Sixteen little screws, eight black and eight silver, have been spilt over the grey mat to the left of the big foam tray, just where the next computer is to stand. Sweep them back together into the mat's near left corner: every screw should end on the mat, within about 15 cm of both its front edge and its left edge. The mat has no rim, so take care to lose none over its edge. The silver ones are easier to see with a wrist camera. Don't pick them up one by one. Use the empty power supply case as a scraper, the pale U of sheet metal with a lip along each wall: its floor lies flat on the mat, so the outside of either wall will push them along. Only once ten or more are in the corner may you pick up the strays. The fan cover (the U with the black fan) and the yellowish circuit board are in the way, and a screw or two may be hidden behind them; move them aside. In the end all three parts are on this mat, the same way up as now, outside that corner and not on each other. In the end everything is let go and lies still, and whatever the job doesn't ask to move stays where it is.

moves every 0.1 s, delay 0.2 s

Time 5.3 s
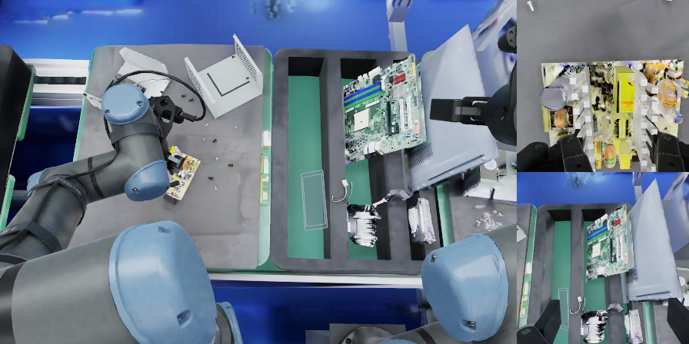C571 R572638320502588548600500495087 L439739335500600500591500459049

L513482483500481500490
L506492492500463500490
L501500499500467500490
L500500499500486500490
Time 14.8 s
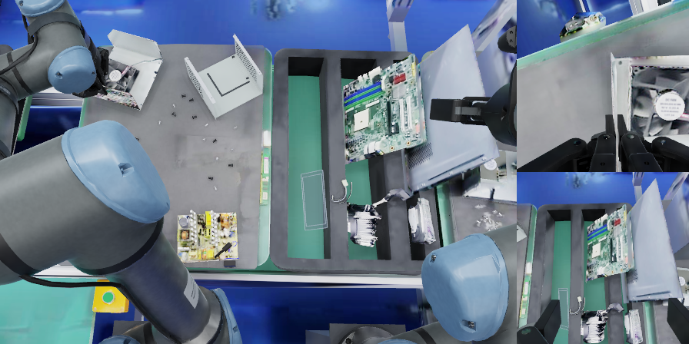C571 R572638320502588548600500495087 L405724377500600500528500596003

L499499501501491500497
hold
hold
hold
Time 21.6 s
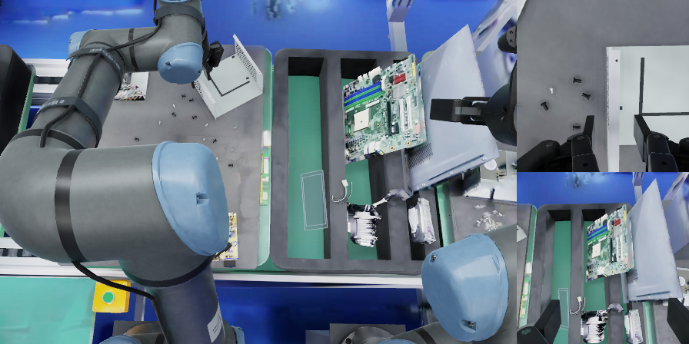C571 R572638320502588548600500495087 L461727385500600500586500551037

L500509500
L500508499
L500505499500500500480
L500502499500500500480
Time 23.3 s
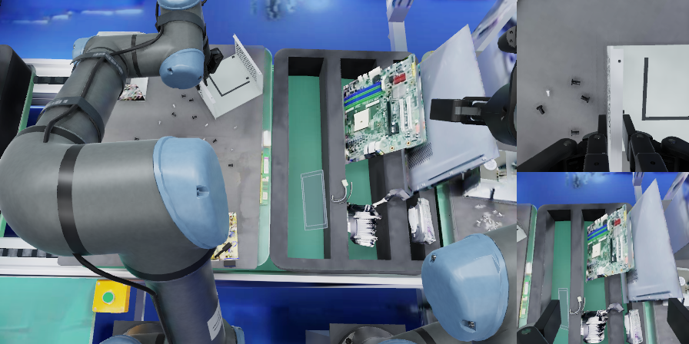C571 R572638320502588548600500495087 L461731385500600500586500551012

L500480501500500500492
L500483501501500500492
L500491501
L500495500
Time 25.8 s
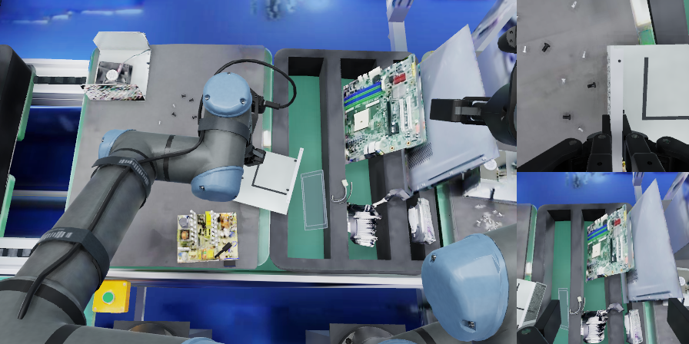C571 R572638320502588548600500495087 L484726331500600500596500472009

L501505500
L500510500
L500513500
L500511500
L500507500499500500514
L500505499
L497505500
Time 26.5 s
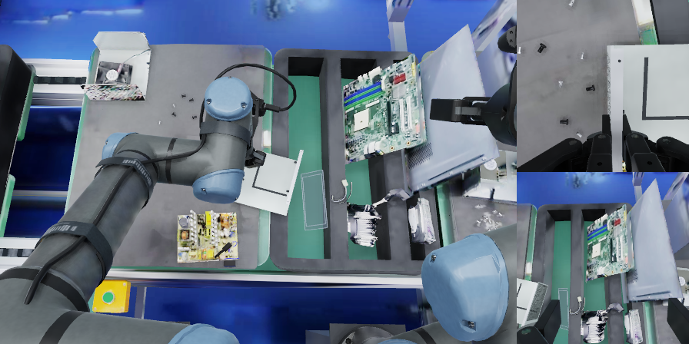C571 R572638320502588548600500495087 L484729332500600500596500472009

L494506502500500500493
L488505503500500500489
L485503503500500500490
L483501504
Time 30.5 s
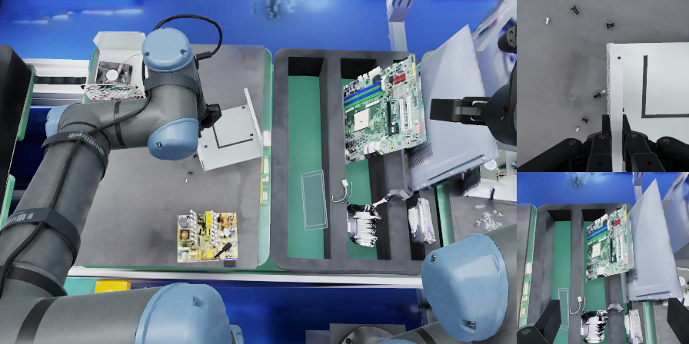C571 R572638320502588548600500495087 L462718346500600500595500531009

L499500500500491500492
hold
hold
L498500510500497500492
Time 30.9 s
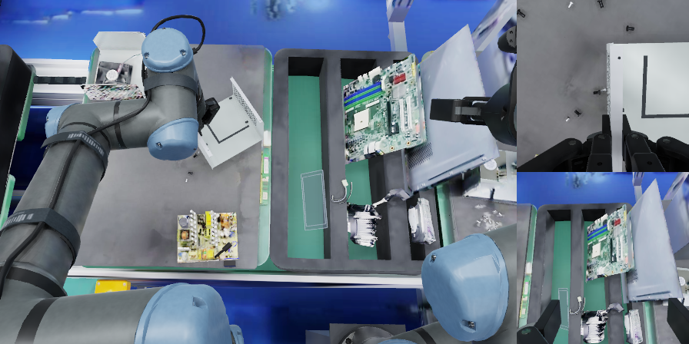C571 R572638320502588548600500495087 L461718346500600500585500552009

L494501536500489500492
L489505568500480500492
L485511591499472500492
L484519595499471500492
L486522583500473500492
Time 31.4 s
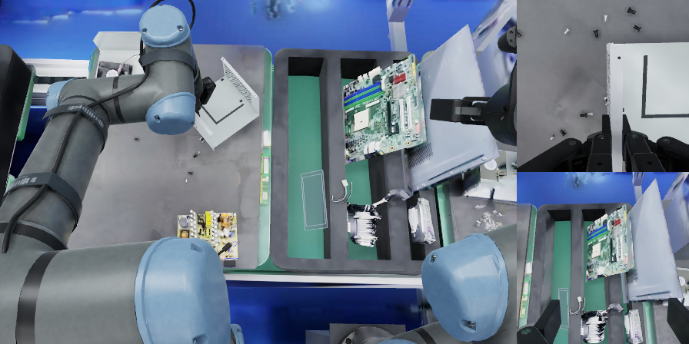C571 R572638320502588548600500495087 L459720366500600500573500568009

L490519555500482500492
L495510525500491500492
L498503507
hold
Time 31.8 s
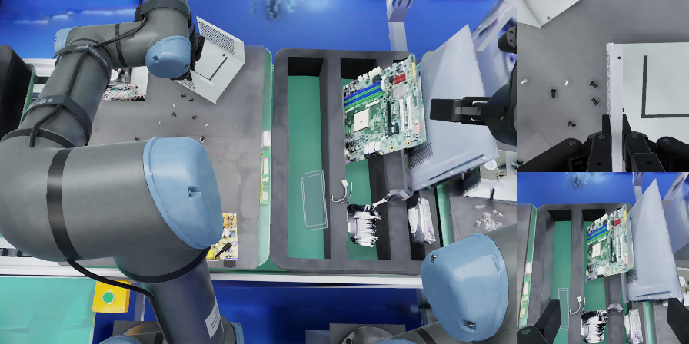C571 R572638320502588548600500495087 L455726389500600500554500584009

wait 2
L500506500
L500511500
L500513500
L500511499
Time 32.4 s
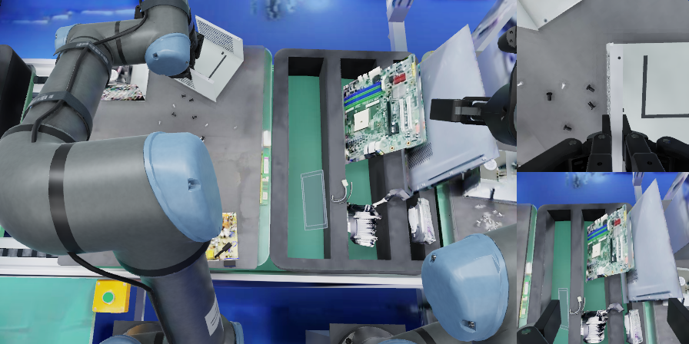C571 R572638320502588548600500495087 L455727389500600500553500585009

L500507499500500500514
L500505499
L498505497
L497507494499500500493
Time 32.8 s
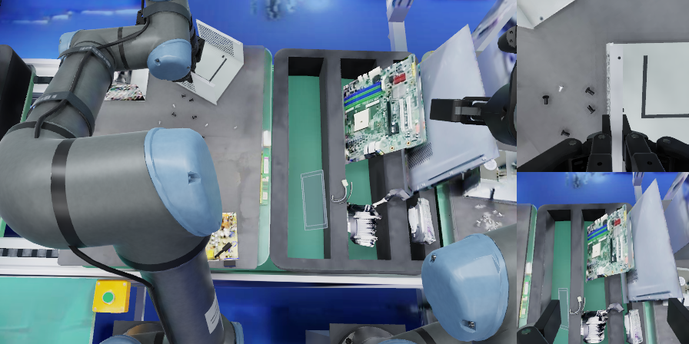C571 R572638320502588548600500495087 L455730389500600500553500585014

L494505490499500500489
L493502488500500500490
L491500485
L491499485
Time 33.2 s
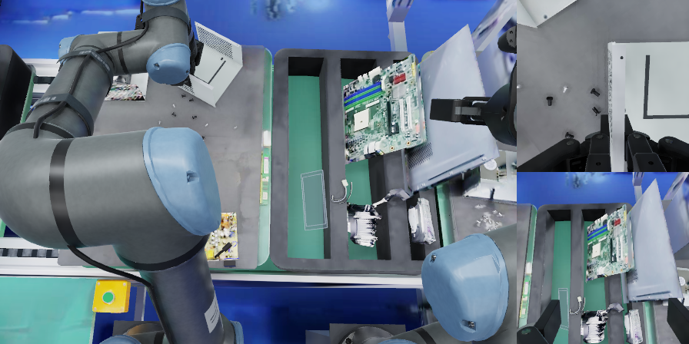C571 R572638320502588548600500495087 L453732387500600500553500585012

L491499485
L491499486
L491500486
L494499490
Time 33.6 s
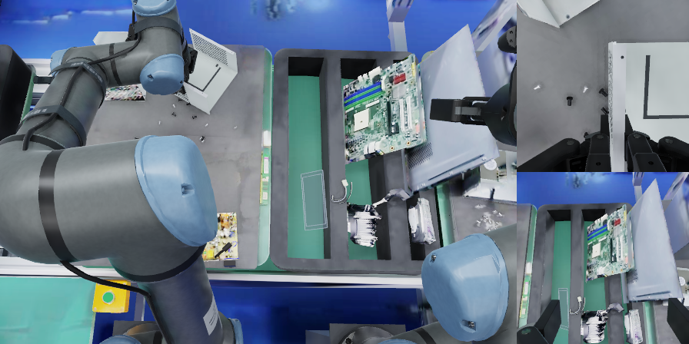C571 R572638320502588548600500495087 L450732382500600500553500585012

L494500489
L493499488
L491500485
L491499486
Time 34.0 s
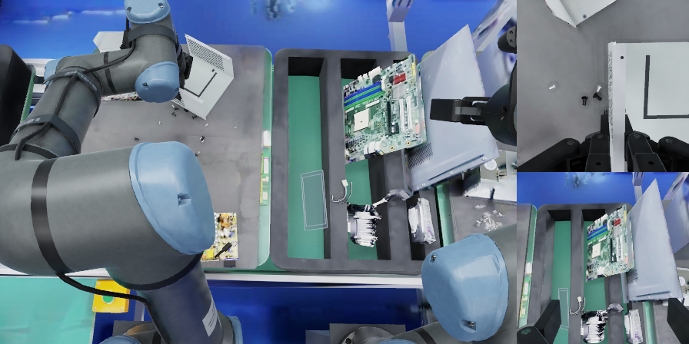C571 R572638320502588548600500495087 L448732378500600500553500585012

L491500486
L491499486
L492500485
L494499489
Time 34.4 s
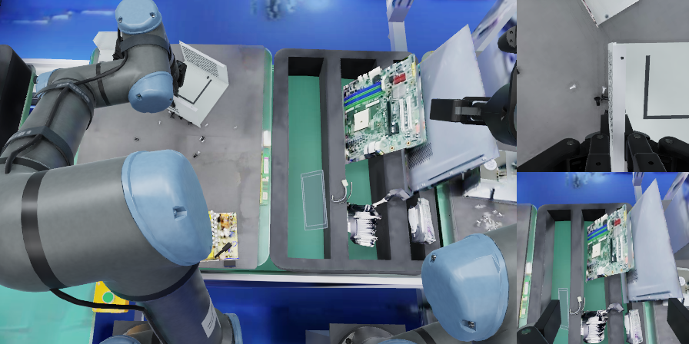C571 R572638320502588548600500495087 L444732373500600500553500585012

L494500489
L493499489
L491500485
L491499485
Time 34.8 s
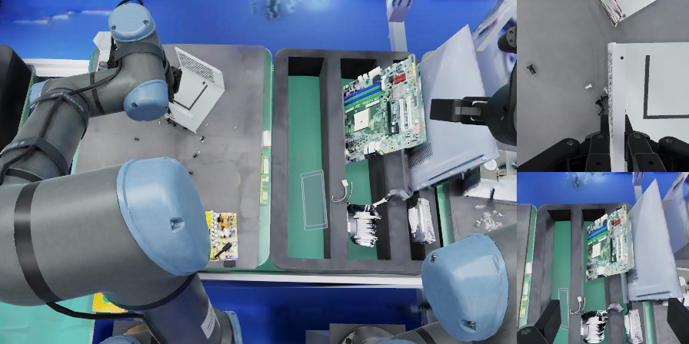C571 R572638320502588548600500495087 L442732369500600500553500585012

L491500485
L491500486
L491500486
L494499490
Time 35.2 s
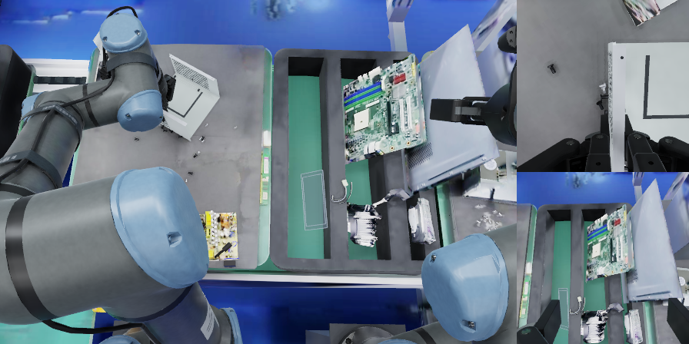C571 R572638320502588548600500495087 L439732364500600500553500585012

L494499489
L493500488
L491500485
L491500486
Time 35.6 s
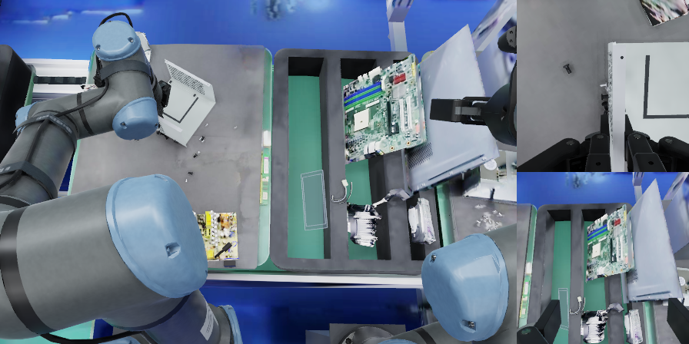C571 R572638320502588548600500495087 L436731360500600500553500585012

L491500485
L491500485
L492500485
L494499490
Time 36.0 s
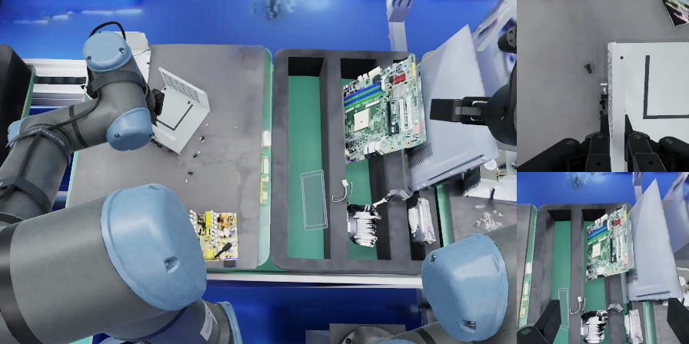C571 R572638320502588548600500495087 L433732355500600500553500585012

L494500490
L493500489
L491500485
L491499485
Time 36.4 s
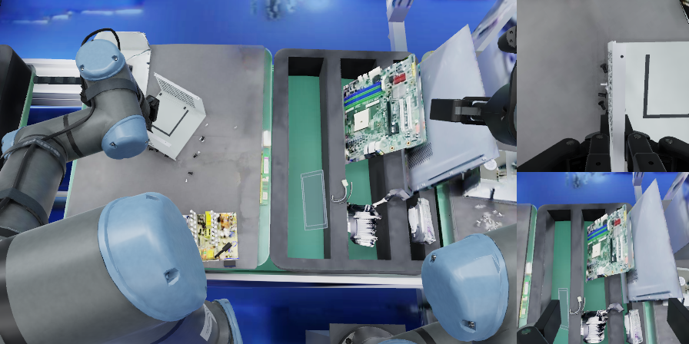C571 R572638320502588548600500495087 L431732351500600500553500585012

L491499485
L491500485
L491500485
L494500489
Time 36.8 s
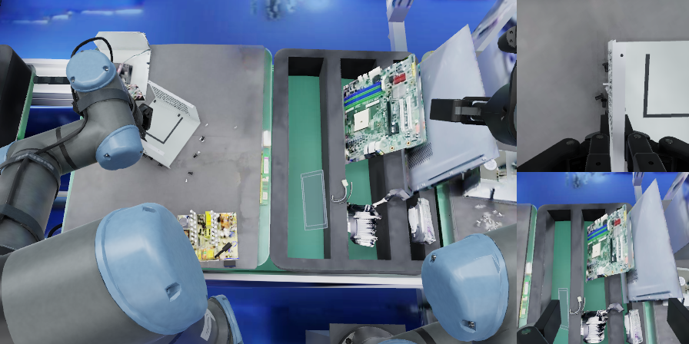C571 R572638320502588548600500495087 L427731345500600500553500585012

L494500490
L493500489
L491500485
L491500485
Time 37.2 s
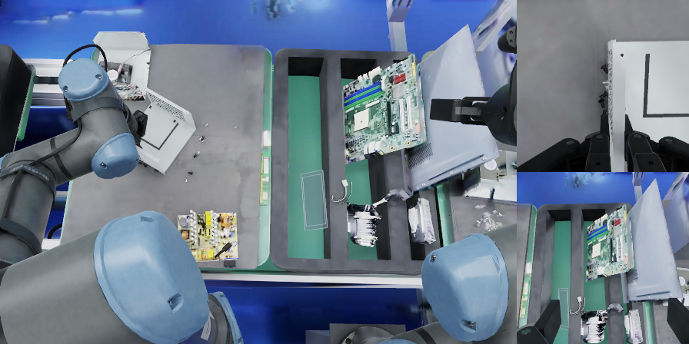C571 R572638320502588548600500495087 L425731341500600500553500585012

L492500485
L492500486
L492500485
L493500489
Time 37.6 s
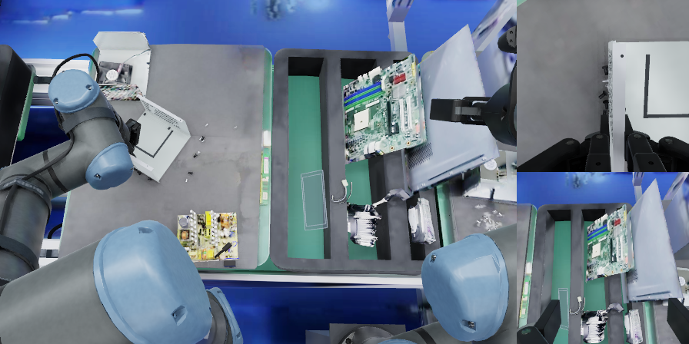C571 R572638320502588548600500495087 L422731336500600500553500585012

L493500489
L493500489
L492500485
L492500485
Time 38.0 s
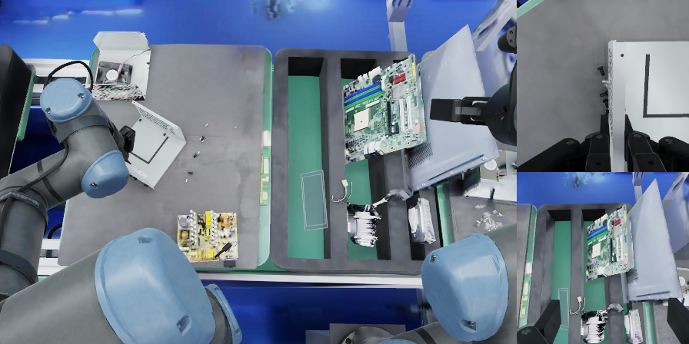C571 R572638320502588548600500495087 L419731332500600500553500585012

L491500485
L491500486
L491500486
L494500489
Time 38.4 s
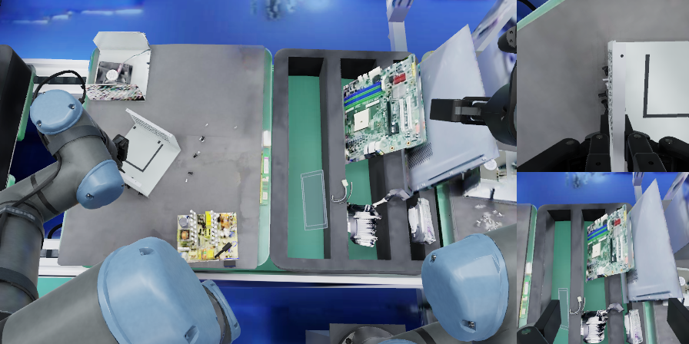C571 R572638320502588548600500495087 L416731327500600500553500585012

L494500489
L494500488
L492500485
L492501485
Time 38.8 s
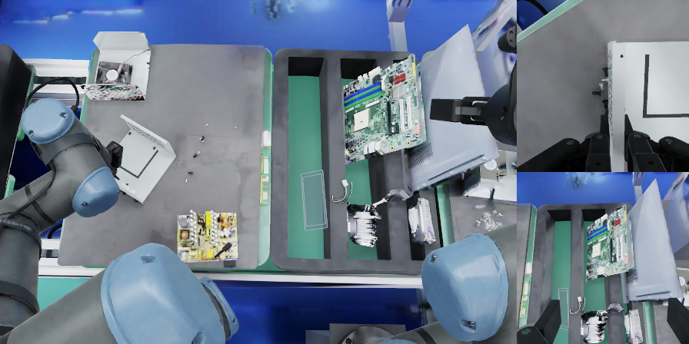C571 R572638320502588548600500495087 L413731323500600500553500585012

L492501485
L492501485
L491500485
L494500489
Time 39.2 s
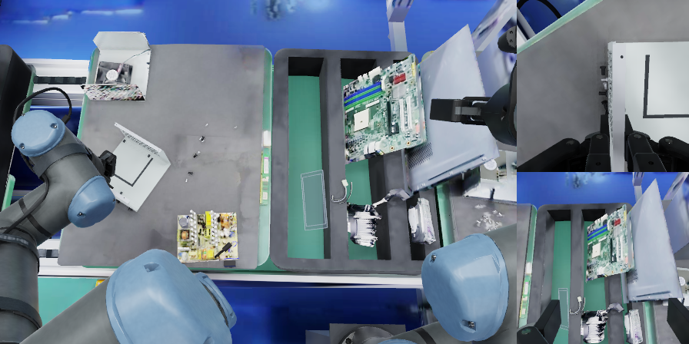C571 R572638320502588548600500495087 L410731318500600500553500585012

L494500489
L494500488
L492500485
L492500485
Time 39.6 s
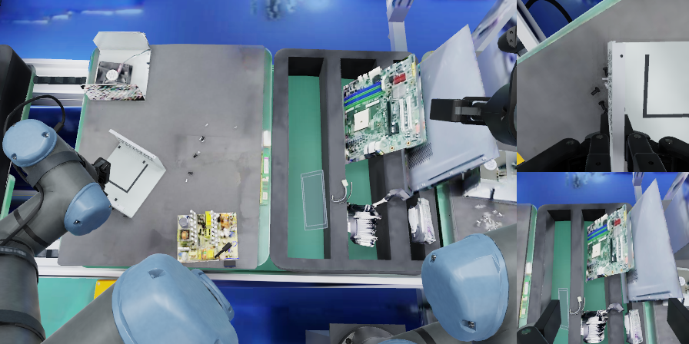C571 R572638320502588548600500495087 L407731314500600500553500585012

L492500485
L492501485
L492501485
L494501489
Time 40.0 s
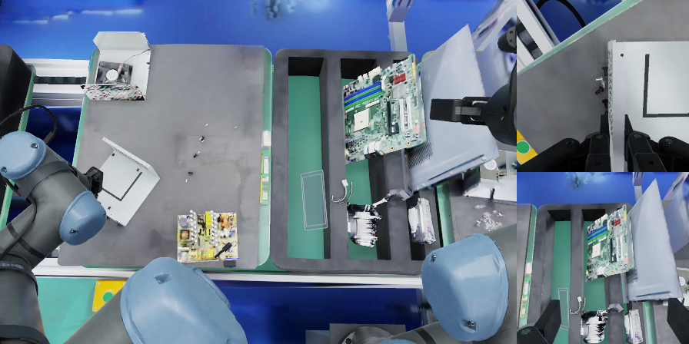C571 R572638320502588548600500495087 L404731308500600500553500585012

L496500492
L497500494
L500500498
L503500503
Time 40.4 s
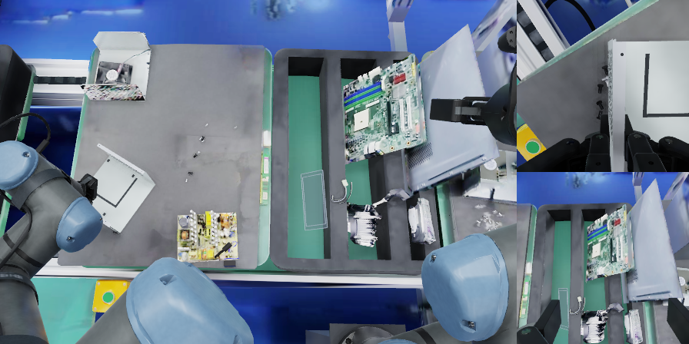C571 R572638320502588548600500495087 L402731305500600500553500585012

L506499508
L506498510
L506497508500500500488
L505497506500500500489
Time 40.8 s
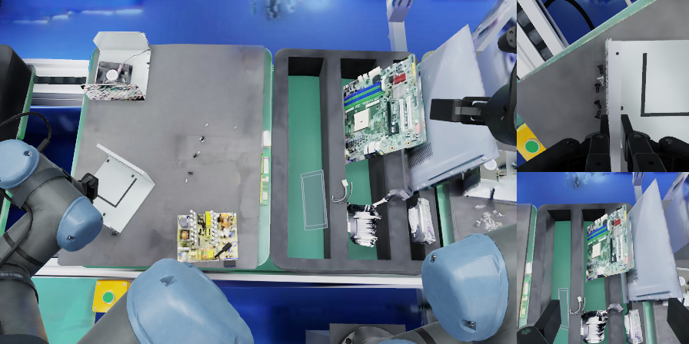C571 R572638320502588548600500495087 L403731306500600500553500585012

L503489503500500500490
L501482502500501500492
L514470512500501500492
L528463523500501500492
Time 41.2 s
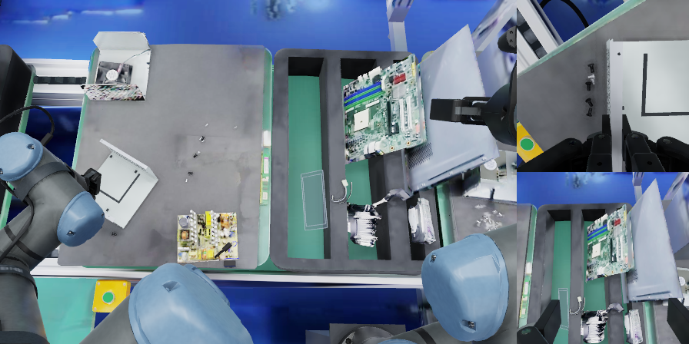C571 R572638320502588548600500495087 L404729308500600500553500585009

L525473520
L511488508
hold
hold
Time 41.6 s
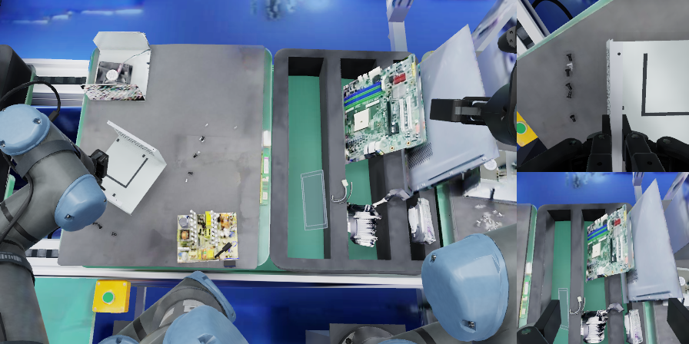C571 R572638320502588548600500495087 L411718314500600500553500585009

hold
L502499505
L509497521500502500492
L521495543500505500492
L537494564500508501492
L556497578500509501492
L576502585500510500492
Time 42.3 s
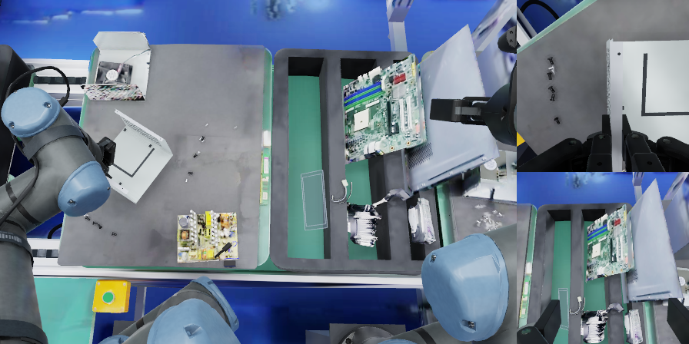C571 R572638320502588548600500495087 L416717323500600500556500583009

L595509585500511500492
L609515576500511500492
L615519562500510500492
L608521545500509500492
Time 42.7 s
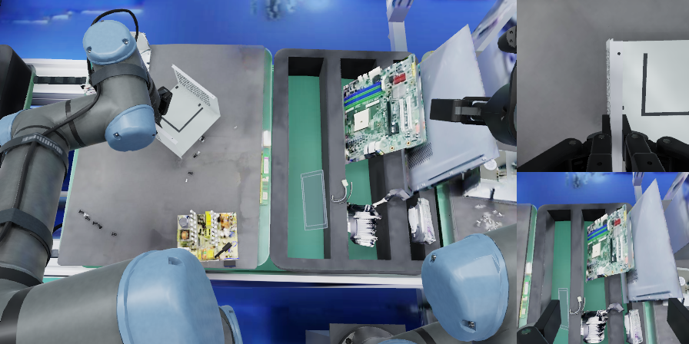C571 R572638320502588548600500495087 L444718353500600500567500575009

L591519530500507500492
L560514516500504500492
L528507506
L507502501
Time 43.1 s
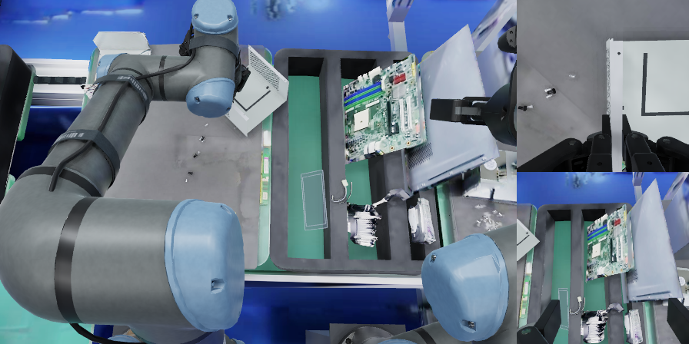C571 R572638320502588548600500495087 L484725369500600500574500567009

hold
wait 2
L501506499
L502511498
L502513498
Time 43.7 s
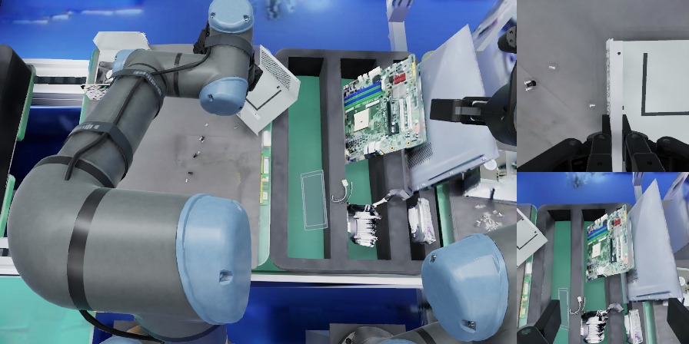C571 R572638320502588548600500495087 L485726369500600500574500567009

L501510498
L500507499499501500514
L500505499
L498505498
